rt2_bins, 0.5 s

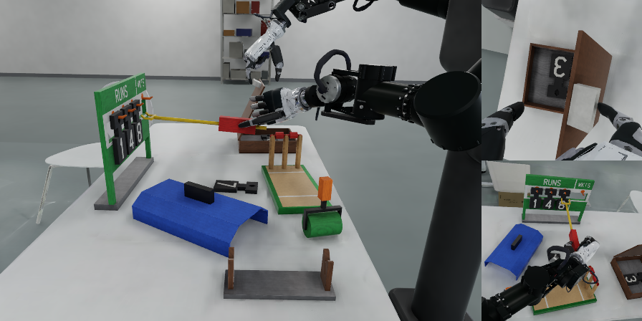R 475 -308 215, -16 20 -97, 95 31 -10, 73, tips 0 84 196, 0 183 206, -11 117 143, -31 122 144, -48 130 145. L 512 -13 145, 86 20 -46, 7 -96 -28, 21, tips 26 106 197, 28 159 206, 31 119 145, 49 121 142, 66 128 140. Camera 427 808 370, 10 -93 -36, -99 -11 1

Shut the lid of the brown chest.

0 94 123 113 154 169 123 62 128 128 128 128 128 128 128 128 128 128 128 128 128 128 128 128 128 128 128 128 128 255 128 128 128 128 128 128 128 128 128 128 128 128 128 128 128
